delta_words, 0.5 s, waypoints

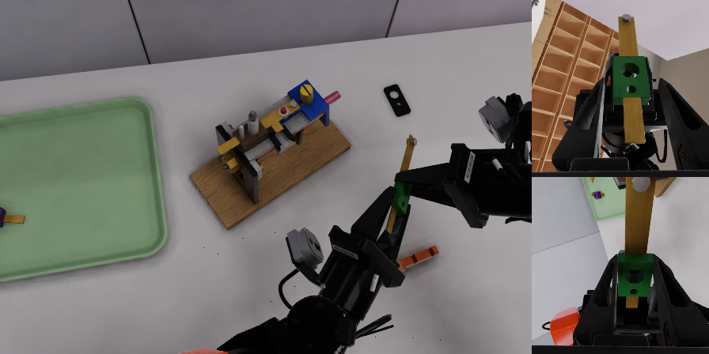R 165 682 249, -81 53 25, 50 85 -19, 26. L 154 683 226, 50 -12 85, -51 -84 18, 41. Camera 912, 0 93 36, 100 0 0

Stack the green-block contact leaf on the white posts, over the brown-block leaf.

R right 0 tipaway 0 close 26 L right 1 down 1 away 1 tipaway 0 close 41
